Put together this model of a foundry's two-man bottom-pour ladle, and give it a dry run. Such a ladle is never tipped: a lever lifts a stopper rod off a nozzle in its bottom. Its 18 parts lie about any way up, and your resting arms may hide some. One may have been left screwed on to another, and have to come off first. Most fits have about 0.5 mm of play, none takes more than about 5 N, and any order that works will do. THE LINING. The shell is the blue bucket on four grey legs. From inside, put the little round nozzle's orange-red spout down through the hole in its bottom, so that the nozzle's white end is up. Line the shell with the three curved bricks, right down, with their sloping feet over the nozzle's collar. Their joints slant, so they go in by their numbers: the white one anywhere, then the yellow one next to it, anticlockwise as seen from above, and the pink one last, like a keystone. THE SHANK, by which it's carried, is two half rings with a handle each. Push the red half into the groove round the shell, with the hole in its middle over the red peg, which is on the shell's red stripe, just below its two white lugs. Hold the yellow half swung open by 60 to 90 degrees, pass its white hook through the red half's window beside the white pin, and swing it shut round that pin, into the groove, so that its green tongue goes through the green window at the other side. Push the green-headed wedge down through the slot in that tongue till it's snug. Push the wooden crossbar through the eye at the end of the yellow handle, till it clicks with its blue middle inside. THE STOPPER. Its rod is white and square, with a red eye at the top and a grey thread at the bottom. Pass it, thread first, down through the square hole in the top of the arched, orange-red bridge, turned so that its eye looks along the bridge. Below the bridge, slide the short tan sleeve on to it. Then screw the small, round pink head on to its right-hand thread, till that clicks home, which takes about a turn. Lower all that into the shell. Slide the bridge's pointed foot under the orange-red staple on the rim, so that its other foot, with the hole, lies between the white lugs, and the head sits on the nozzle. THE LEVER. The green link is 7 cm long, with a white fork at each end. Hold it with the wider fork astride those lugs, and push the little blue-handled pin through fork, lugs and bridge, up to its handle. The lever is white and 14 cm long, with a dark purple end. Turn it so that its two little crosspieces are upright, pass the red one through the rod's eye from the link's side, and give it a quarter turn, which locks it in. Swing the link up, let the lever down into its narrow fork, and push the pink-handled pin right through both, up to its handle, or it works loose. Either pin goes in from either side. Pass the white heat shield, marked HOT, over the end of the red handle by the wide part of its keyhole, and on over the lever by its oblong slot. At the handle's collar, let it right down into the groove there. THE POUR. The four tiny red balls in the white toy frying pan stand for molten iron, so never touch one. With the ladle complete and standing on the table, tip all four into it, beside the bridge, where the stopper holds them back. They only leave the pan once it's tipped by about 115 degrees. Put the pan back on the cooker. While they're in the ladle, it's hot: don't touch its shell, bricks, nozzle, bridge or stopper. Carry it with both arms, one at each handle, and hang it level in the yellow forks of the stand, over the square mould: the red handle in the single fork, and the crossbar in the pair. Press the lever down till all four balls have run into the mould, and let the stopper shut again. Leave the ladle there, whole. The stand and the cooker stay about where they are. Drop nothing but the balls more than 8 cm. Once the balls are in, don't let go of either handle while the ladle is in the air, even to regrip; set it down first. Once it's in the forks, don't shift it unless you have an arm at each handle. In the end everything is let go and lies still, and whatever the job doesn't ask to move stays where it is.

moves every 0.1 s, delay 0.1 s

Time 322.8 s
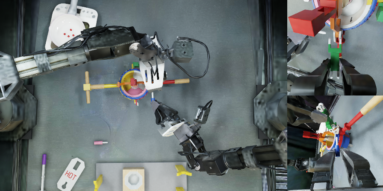C586 R509692259444529578548587502010 L516683275539589478491528596013

L497503495513500501490
L497504495514500502490
L496503495514501502490
L496504495514501502490
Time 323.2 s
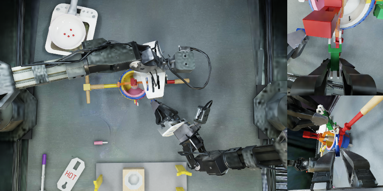C586 R509692258444529578548587502010 L516683274538592492491512599013

L496504497510500502490
L497503498507500501490
L496505501504500501490
L496505503
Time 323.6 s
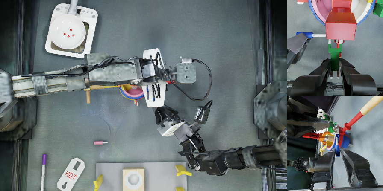C586 R509692258444529578548587502010 L516684272537593500492503600013

L496504504
L496504503
L496504503
L496504503
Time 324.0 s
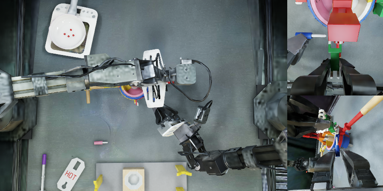C586 R509692258444529578548587502010 L516684272537593501492502600013

L496504503
L496504503
L496504504
L496504502
L497503501
L498503501
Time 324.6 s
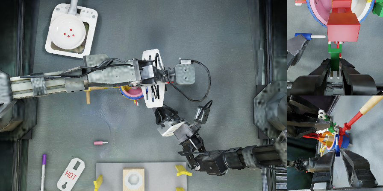C586 R509692258444529578548587502010 L516684272537593501492502600013

L499503501
L499502501
L499502501
L499499501
L499496501
L499494502498499501490
L501490503497499500490
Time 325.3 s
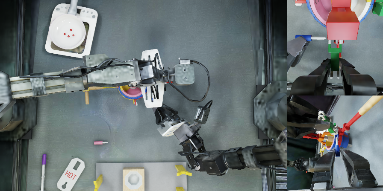C586 R509692258444529578548587502010 L515684272535593501492502600013

L502491507492499498490
L504492509488499497490
L504493512486499497490
L504494513485499497490
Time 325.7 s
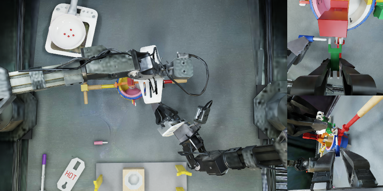C586 R509692258444529578548587502010 L513683273535593490491514599013

L504494513485499497490
L504495513485499497490
L504496510490499498490
L505496507496499498490
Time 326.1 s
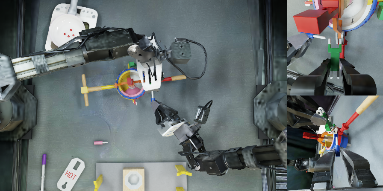C586 R509692258444529578548587502010 L513683276536590476490530595013

L505496504
L505496503
L505496503
L505496503
L505495503
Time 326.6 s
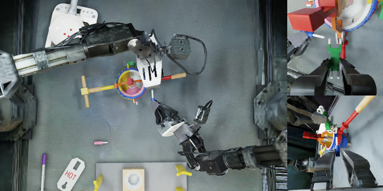C586 R509692258444529578548587502010 L513683276536589474489532594013

L503496503
L502496503
L501498501
L501498499
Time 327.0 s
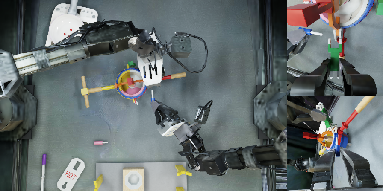C586 R509692258444529578548587502010 L514682278538589474489532594013

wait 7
R499500503499497500491 L497499501500497499490
R498500506500494500491 L494499503499494499490
R498500508500492500491 L492500504499493500490
R498499509500491501491 L491501506499493500490
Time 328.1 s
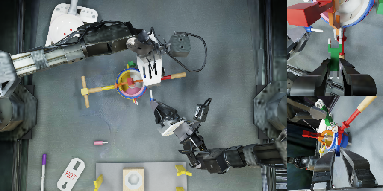C586 R508692260440529575549587506010 L514682278540588476487532594013

R499499506499494501491 L493501504499495500490
R501499503 L495501503500496500490
R502500501 L496501501
L496500501
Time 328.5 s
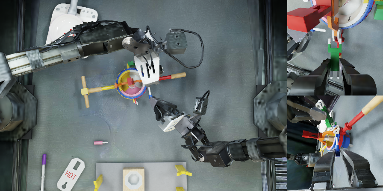C586 R507692261436529571548587508010 L513682279541588477483532593013

L496500500
L496501500
L498500501
hold
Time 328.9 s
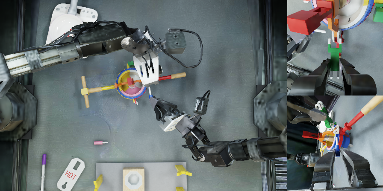C586 R507692261436529571548587508010 L512682279541588477482532593013

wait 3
L500503500
L500506500
L500504500
L500502500
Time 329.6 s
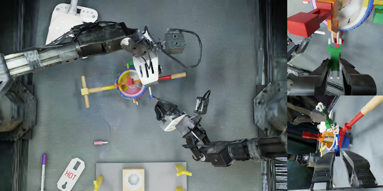C586 R508692261436529571548588508010 L512683279541588478482532593013

L500502499
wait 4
L501501498
L501501497
L501501497
L500501496
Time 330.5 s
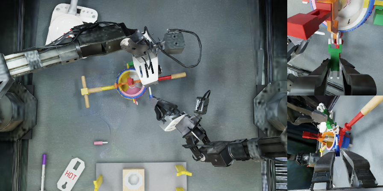C586 R508692261436529571548588507010 L512683279541588478481532593013

L501501496501501501490
L501501496502501501490
L501500494505501501490
L502499492508501501490
L502499492510501501490
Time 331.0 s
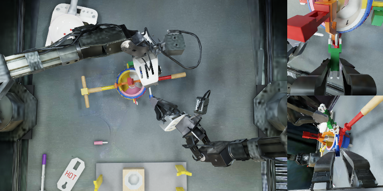C586 R508692261436529571548588507010 L512684279540590482481527594013

L501499493510501501490
L501500494510501502490
L501500494510501502490
L501500495510501502490
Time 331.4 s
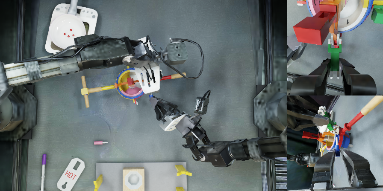C586 R508692261436529571548588507010 L512684277538592493481516597013

L501499494510501501490
L501499494510501501490
L501500494510500501490
L501499495507500501490
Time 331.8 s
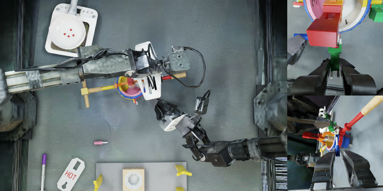C586 R508692261436529571548588507010 L512684277536593503481504598013

L501499496503501500490
L501499497
L500499498
L500499498
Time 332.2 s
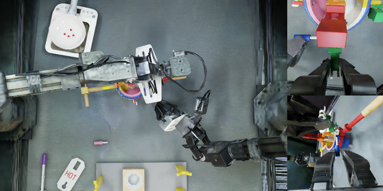C586 R508692261436529571548588507010 L513684276536593505481502598013

L500499498
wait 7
R499499500500501500491 L500502500
R498500501500503500491 L500503500500501500490
R497499501500504500491 L499505500500502500490
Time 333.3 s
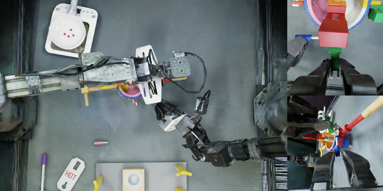C586 R508692261437529572548588506010 L513684276536593505482502598013

R496500501501504500491 L499506500
R497501500 L499506500500503501490
R497502499 L500506500500503501490
R498502499 L499505500
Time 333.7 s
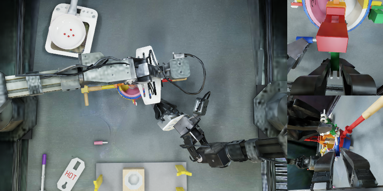C586 R507691262439529574547588505010 L513685275536593505484501599013

R498502499 L499505501
R498501499 L500504501
R499501499 L499504501
L500504501
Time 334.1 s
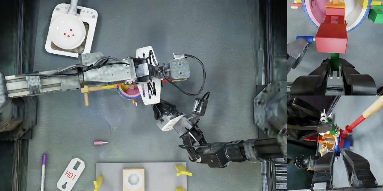C586 R507692262439528574548588505010 L512685275536593504485501599013

L499504501
L500504502
L499504502
L500504502
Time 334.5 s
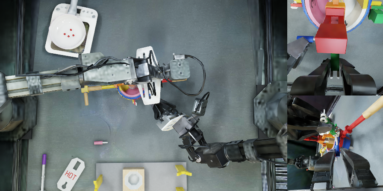C586 R507692262439528574548588505010 L512685275536593504485501599013

L499503501
L499502501
hold
hold
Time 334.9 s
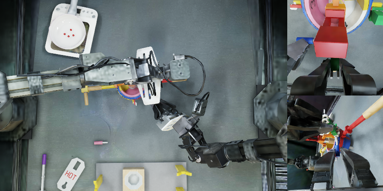C586 R507692262439528574548588505010 L512686275536593504485501599013

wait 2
R500500501 L500500501
R500500502 L501500501
R499500502500501500491
R498500503
R499500504
R499500506
R499500508
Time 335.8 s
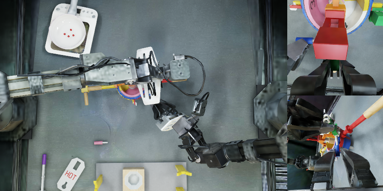C586 R506692262439528574548588506010 L512687275535593504485502599013

R500500508
R500500509 L501498501
R500500509 L502498499
R500500510 L502498498
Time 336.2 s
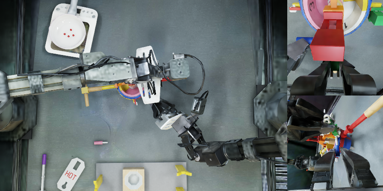C586 R506692263439528574548588506010 L512687276535594504485501599013

R501500512 L501499498
R502500511
R503500510 L501499498
R503501509 L501500498
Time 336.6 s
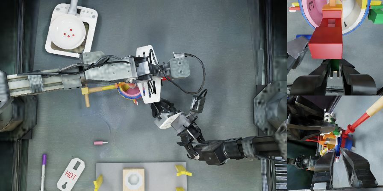C586 R505692264438528574548588507010 L512686276536593504485501599013

R503500508 L500501498
R504501508499503501491 L500501498
R504501507 L500501498
R503501506
R503500506
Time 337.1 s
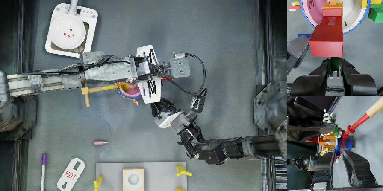C586 R505692264439528574547588506010 L513686276536593504485501599013

R502500506
R502501505
R502500505
R502500505
R502500504
R502500504
R502500504 L499501498
R502500504 L499501498
R502500504
R502500504 L499501498
R502500504
R502500504
R502500504
R502500504
R502500504
R502500504
R502500504
R502500501
R503500497
R504500494
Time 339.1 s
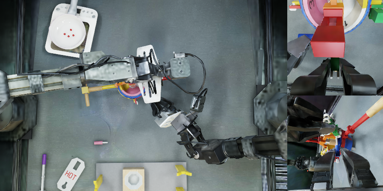C586 R505692264439528574547588506010 L513686276536593505485501599013

R504501491
R504501488
R504500486 L498501501
R503500488 L497501503
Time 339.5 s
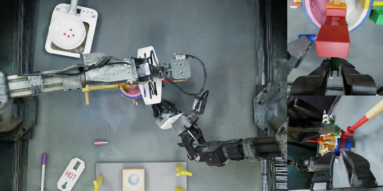C586 R507692263440528575547588505010 L514686275537593504485502599013

R501501490 L497501504
R500501491 L497501505
R500502491 L497501505
R500502491 L497501505
R500502491 L497501505
R500502491 L497501505
R500502491 L497501505
R500502491 L497501505
R500502491 L497501505
R500502491 L497501505
R500502491 L497501505
R500502491 L497501505
R498502491 L497501505
R496502491 L497501505
R494502490 L497501505
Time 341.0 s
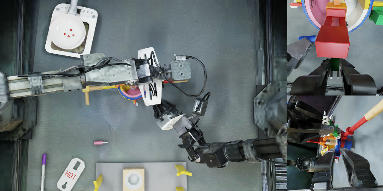C586 R507691263441527576547588504010 L514686274537593504486502599013

R491502490 L497501505
R492502490 L497501505
R494501491 L498500505
R495500491500497499491 L499500506
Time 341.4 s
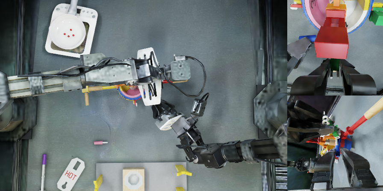C586 R506692263442528576547588504010 L513686274536593503486502599013

R495500490500497499491 L499500506
R495500490500497499491 L500500505
R495500490500497499491 L499500504
R495500491 L500500503
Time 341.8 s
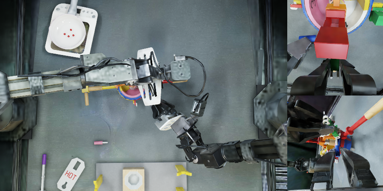C586 R506692263442528576548588504010 L513686274536593503486502599013

R496501492 L500500503
R497501493 L500499503
R497500494 L501498503
R498500494 L501498503
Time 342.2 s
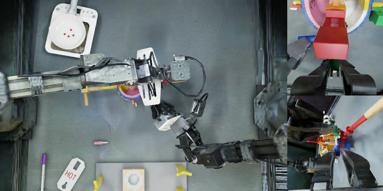C586 R506692262442529576548588504010 L512687274535594504486502599013

R498499495 L501498503
R498499496 L501498502
R499499498 L501498502
L502498501
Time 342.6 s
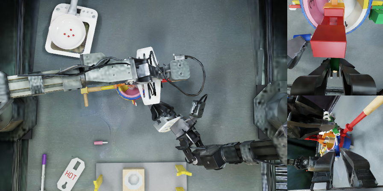C586 R505692261441529575548587505010 L512687275535594504485502599013

hold
hold
R503499501501502501491 L500498500
R506498502503504501491 L498498500
R509498503504507500491 L498498500
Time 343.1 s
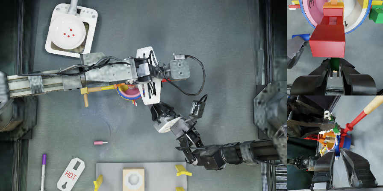C586 R505692261441528576548588505010 L512687275535594504485502599013

R510497504505508500491 L498498500
R507499503503505500491 L498498500
R505500503501503500491 L498498500
R503500503 L499498501
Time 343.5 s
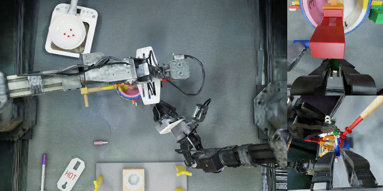C586 R508691261445524580548588506010 L512687275535593504485502599013

R502500502 L500498501
R502500502
R502500502
R501500502
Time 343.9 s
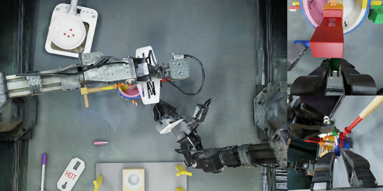C586 R508691262446524581548588506010 L512686275536593504485502599013

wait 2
R500501502
R500502504
R498502504
R497502504
R497502503
R498501503
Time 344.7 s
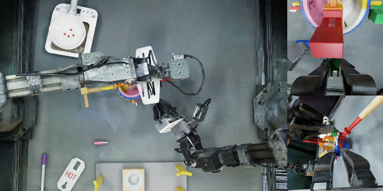C586 R508692262446524581548587506010 L512686275535593504485501599013

R499500501
R499500502
R499500502
R499500502
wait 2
